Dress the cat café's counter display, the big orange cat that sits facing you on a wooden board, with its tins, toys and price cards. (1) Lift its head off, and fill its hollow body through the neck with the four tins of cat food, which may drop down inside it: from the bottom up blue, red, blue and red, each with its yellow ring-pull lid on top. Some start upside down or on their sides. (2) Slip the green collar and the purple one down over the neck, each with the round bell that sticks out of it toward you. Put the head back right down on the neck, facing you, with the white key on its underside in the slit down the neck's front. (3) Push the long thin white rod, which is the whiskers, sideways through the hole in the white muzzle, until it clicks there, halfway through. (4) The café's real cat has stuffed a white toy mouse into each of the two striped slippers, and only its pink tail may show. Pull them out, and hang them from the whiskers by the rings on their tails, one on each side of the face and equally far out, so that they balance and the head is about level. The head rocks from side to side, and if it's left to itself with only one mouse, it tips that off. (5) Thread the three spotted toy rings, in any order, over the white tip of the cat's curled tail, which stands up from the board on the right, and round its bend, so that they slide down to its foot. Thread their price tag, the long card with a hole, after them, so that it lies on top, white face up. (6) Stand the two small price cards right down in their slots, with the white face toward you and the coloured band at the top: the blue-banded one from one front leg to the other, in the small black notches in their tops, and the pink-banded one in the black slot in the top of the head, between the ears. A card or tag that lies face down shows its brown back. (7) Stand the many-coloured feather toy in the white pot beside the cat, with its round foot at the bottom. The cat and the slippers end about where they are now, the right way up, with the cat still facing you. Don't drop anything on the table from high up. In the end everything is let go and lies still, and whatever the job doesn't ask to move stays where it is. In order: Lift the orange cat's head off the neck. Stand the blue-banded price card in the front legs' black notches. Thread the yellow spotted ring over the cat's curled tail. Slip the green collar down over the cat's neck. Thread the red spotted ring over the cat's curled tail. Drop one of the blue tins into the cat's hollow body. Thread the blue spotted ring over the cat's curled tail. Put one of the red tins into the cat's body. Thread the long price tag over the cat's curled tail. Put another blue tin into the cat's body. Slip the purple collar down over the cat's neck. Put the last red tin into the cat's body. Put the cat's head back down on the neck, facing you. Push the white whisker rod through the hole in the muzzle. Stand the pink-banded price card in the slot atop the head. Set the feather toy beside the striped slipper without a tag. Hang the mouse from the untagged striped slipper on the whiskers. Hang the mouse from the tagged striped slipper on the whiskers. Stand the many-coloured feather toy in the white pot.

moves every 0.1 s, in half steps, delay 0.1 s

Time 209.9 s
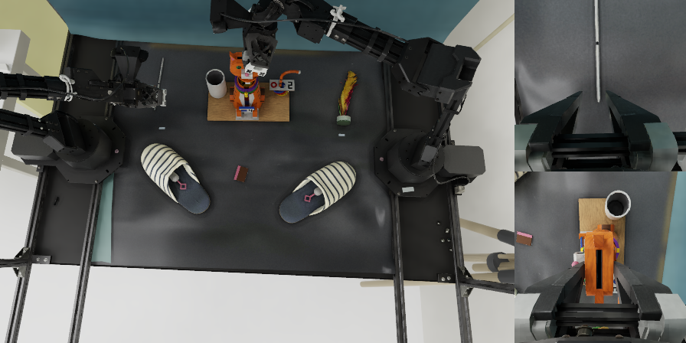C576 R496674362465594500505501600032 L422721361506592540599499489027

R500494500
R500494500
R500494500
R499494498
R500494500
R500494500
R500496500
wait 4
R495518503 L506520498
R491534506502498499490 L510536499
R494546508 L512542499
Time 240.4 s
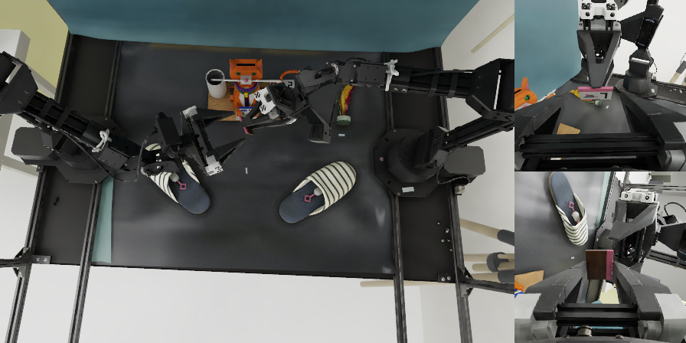C576 R498671320421550466453413483031 L491669317592497538538500408063

L520504505
L516504506
L511504503
L506506500
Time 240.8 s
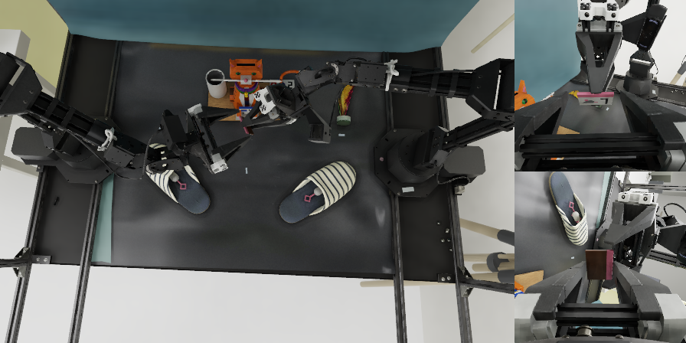C576 R498671320421550466453413483031 L493669318592497538538500408063

L503504497
L504504499
L504504499
L501502498
hold
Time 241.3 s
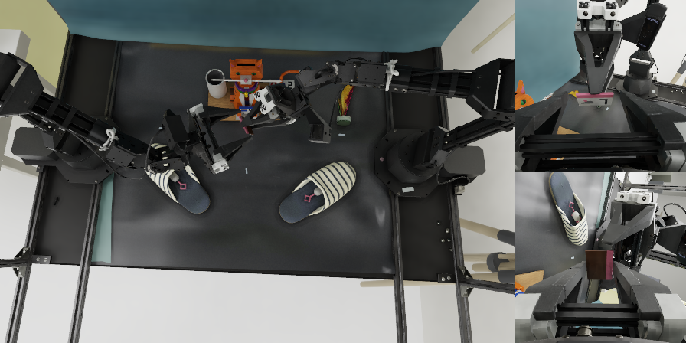C576 R498671320421550466453413483031 L494669318593497538538501407063

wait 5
L500500500499500498468
L500502500499500498467
L501500502499500498480
L498500501500500500489
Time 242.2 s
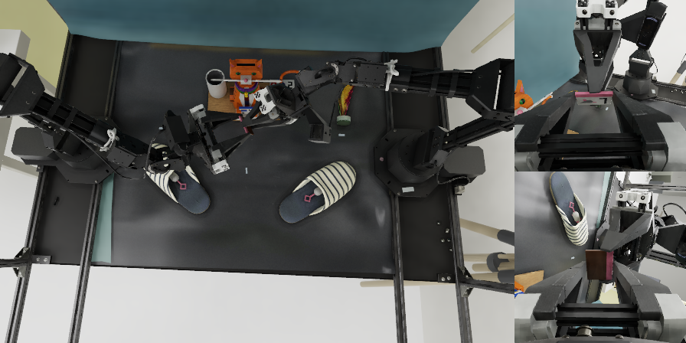C576 R498671320421550466453414483031 L494669318593497538538500407043

L500500500500500500489
L498500501500500500489
R501500502502500499517
R500500500502500499517
R499498502500502500513
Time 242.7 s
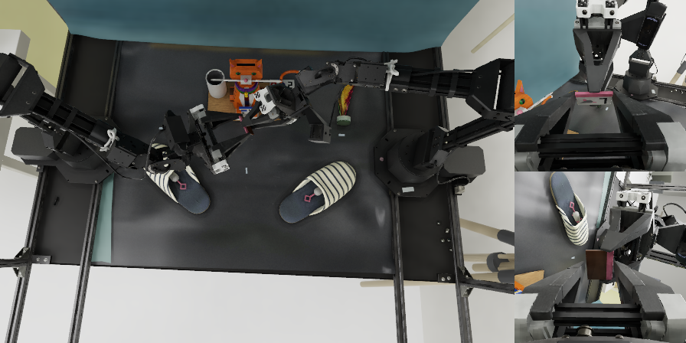C576 R498671320421551466453414482046 L494669318593497538538500407043

R500500500
hold
hold
hold
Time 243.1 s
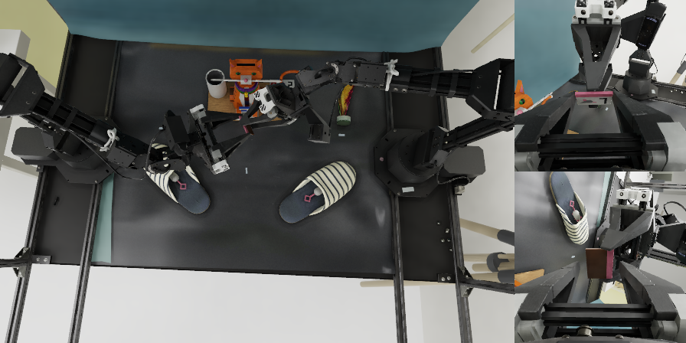C576 R498671321420550466453414483047 L494669318593497538538500407043

R520488507 L475500490
R541474516 L451500478
R561472525495504495500 L451492488495490503490
R567484536489510489500 L464484503489478507490
R559502536481518482500 L482490525487472507490
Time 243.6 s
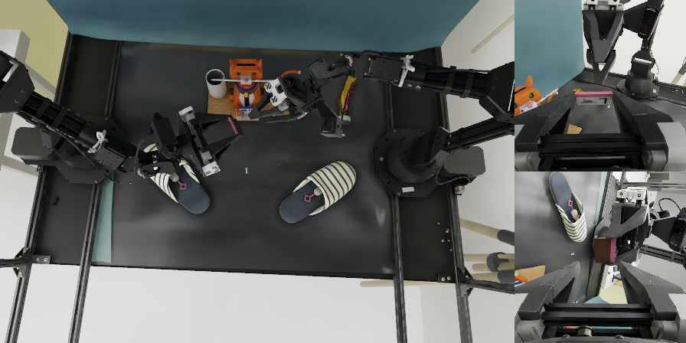C576 R506664324420550467451414487047 L487668318590499544544499410043

R549518530475524478500 L498494530487474507490
R542528526473526476500 L505498528490478509490
R540530525471526477500 L508500529492478508490
R539532529471526477500 L511498543488472509490
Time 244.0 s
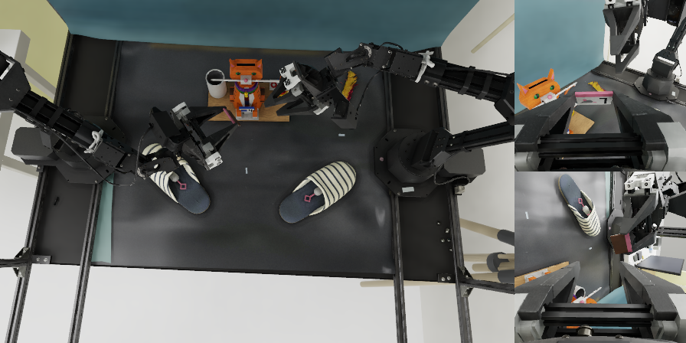C576 R513665328421554471441420510047 L486667323582506557557495418043

R537534530471526477500 L516494554484464510490
R536536528473526476500 L518492559484460510490
R536534526473528476500 L518494559483458513490
R536534526473528476500 L518496559483460513490
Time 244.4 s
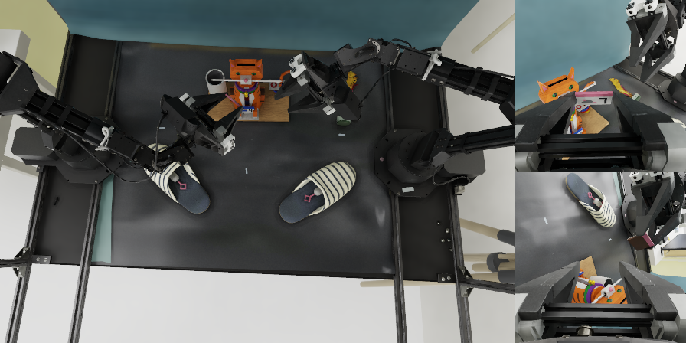C576 R519669332423559474436432534047 L489665333566517573575494434043

R536536526473528476500 L516496560482460511490
R536536526473528476500 L516498562482460511490
R534536526473528476500 L516498560482460511490
R534536526473530476500 L516502560482460511490
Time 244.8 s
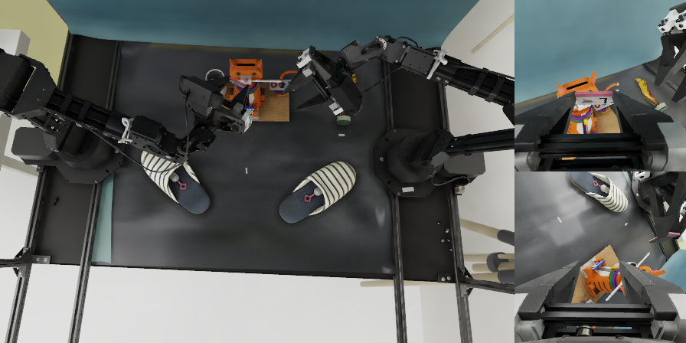C576 R526672336427565478437450559047 L492664346541531586591494458043

R535536524473530476500 L513502559484460510490
R535536524473530476500 L512504561484460510490
R533536524473530478500 L512506559484460510490
R534536526473532478500 L508508562482460511490
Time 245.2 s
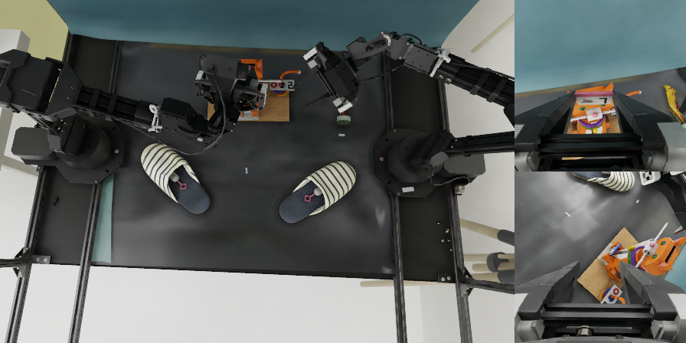C576 R531676340431570481446469578047 L494666356516542590599499483043

R533536524473532478500 L508508560482460511490
R533536522473530478500 L505522542489476505490
R533534522475530478500 L506540523496490499490
R535536522475532478505 L508530506
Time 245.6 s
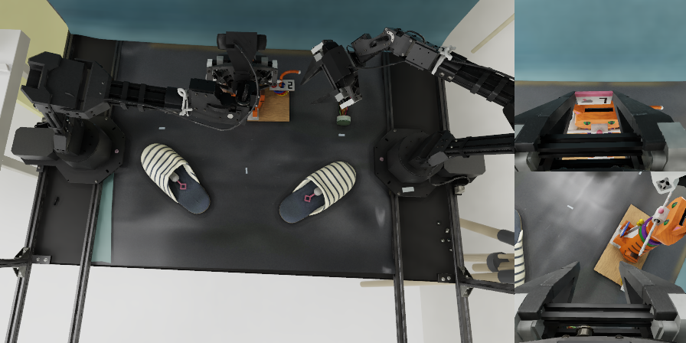C576 R536679344436575483461487591048 L494670364500547588600502499043

R533538522475532478505 L508516498
R533538522476532479500 L504506499
R533538522473532478500 L504504499
R533538524475532478500 L504502499
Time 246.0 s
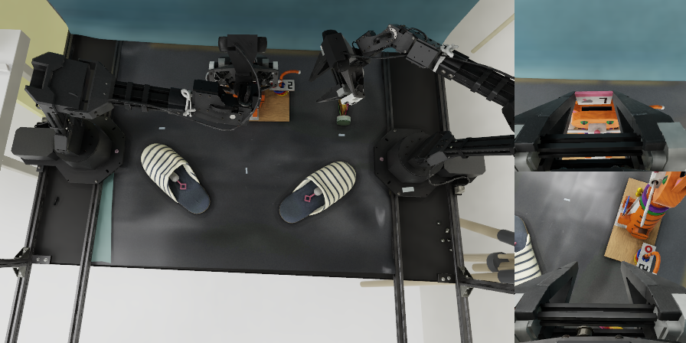C576 R540682347440579485481505598052 L494671364501547588600502498043

R533538524475532478500 L504502499
R533536522475532478500
R533536522475532478500
R532538520476532479500
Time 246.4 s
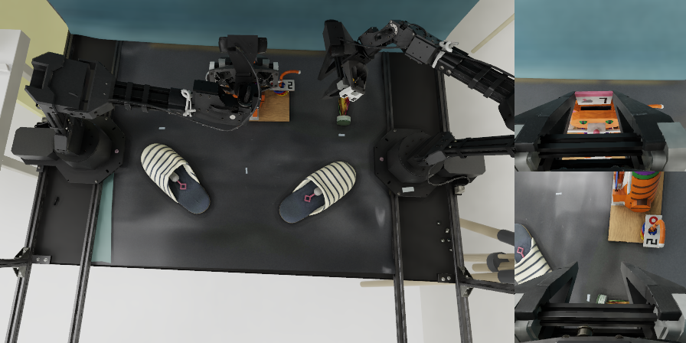C576 R545685350446583485504520598052 L495671364501547588600502498043

R532536520476532479500
R533534522478534479505
R533536522477534477505
R532536520477532477500
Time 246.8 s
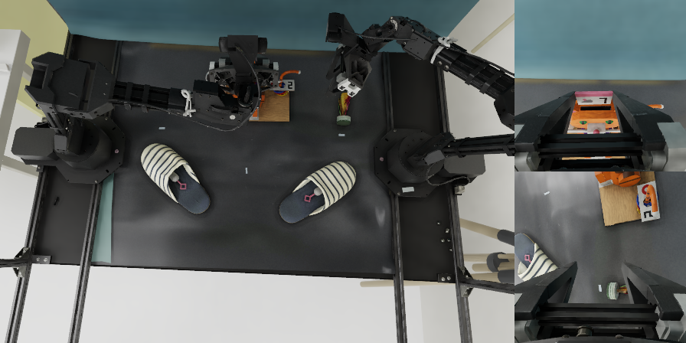C576 R550689353453587485529532590056 L495671364501547588600502498043

R530534521478532479500
R530532521478532479500
R529528523480532478500
R529528525480534478500
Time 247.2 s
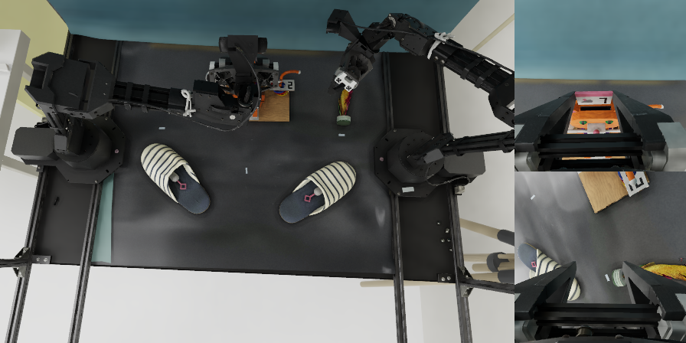C576 R553692356459589483549538579056 L495671364501547588600502498043

R529528525480532478500
R529528523480532478500
R531528523482532478500
R531528523482532478500
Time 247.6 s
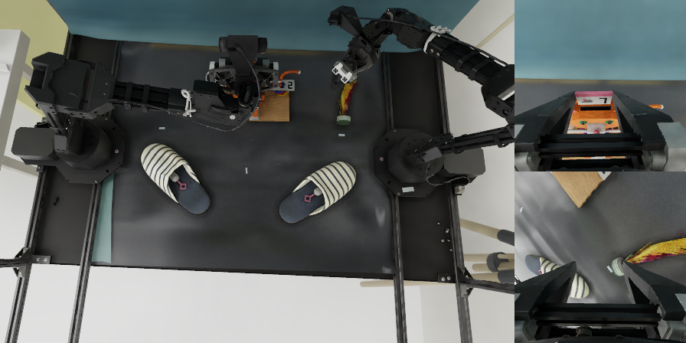C576 R558696360467592480572539558056 L495671364501547588600502498043

R530528521482532478500
R530528521482532478500
R528528521482532478500
R530528521482534478500
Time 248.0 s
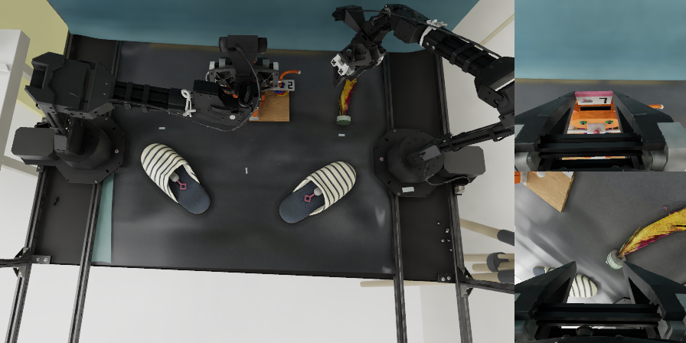C576 R561700364473593476587534535056 L495671364501547588600502498043

R530530521482532478500
R532528520483532476500
R532530520483532476500
R532528520483532476500
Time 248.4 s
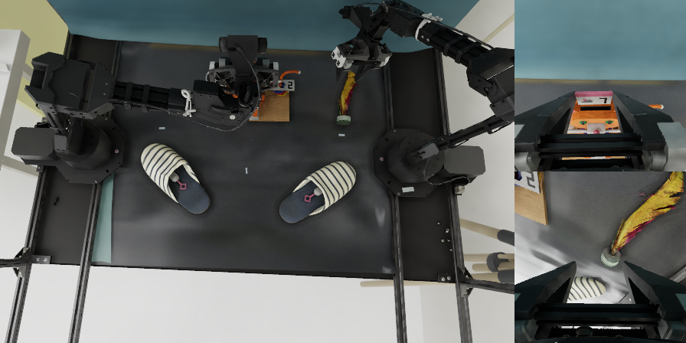C576 R565703367479594472596525514056 L495671364501547588600502498043

R530530519483532476500
R530530519483530474500
R529532517483530474500
R529534515482530472500
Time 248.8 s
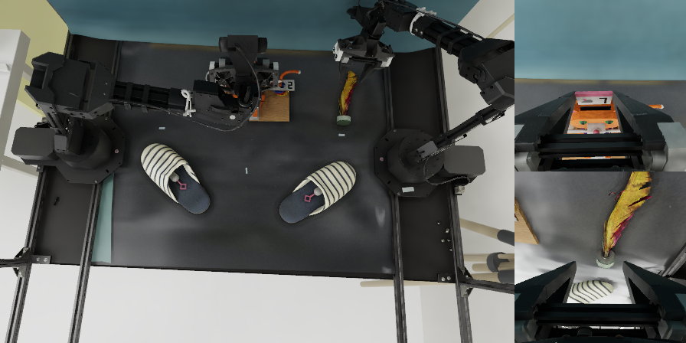C576 R569708371488593466599509488056 L495671364501547588600502498043

R528534511483528474500
R522526506489516480500
R512522499494504491500
R505520495
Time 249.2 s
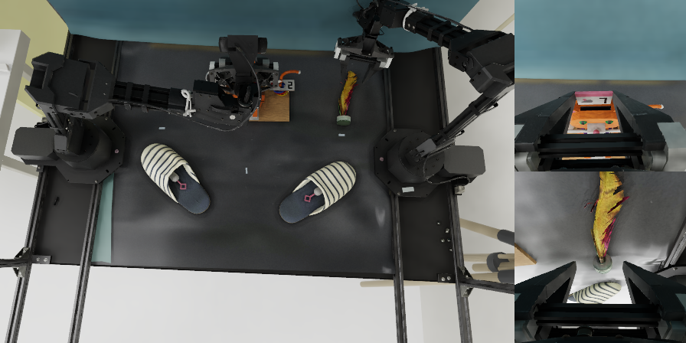C576 R570712372492592462597499477056 L495671364501547588600502498043

R502522491
R502522485
R502524483
R501524481497496497500
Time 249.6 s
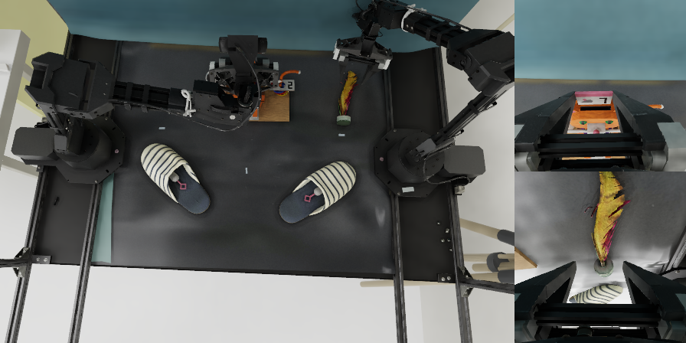C576 R570713372491592462597500476056 L495671364501547588600502498043

R501524481497496497500
R504518484497496497500
R505514486495496497500
R507512488495496497500
